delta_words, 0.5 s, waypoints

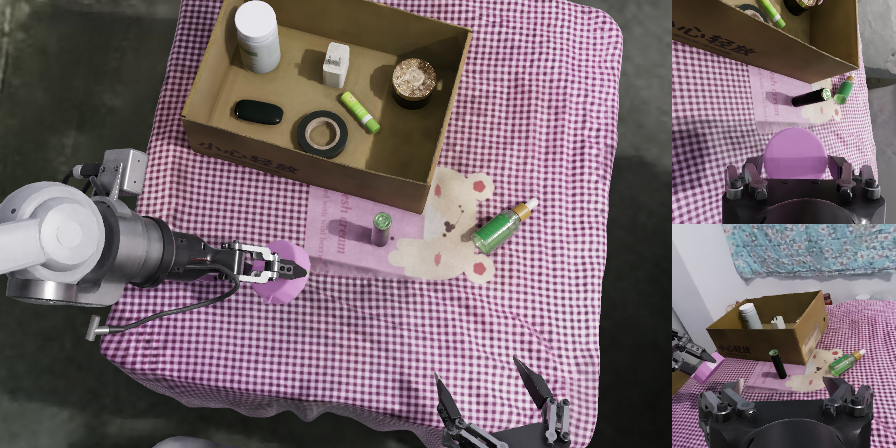R 142 1005 164, -33 41 85, 93 28 23, 88. L -63 1068 283, 66 75 9, 75 -63 -19, 69. Camera 1172, 0 95 30, 100 0 0

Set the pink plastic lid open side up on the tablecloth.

R left 56 up 4 away 38 tipaway 13 ccw 24 tipleft 28 L right 47 up 59 near 23 tipnear 9 cw 1 tipright 38 close 14
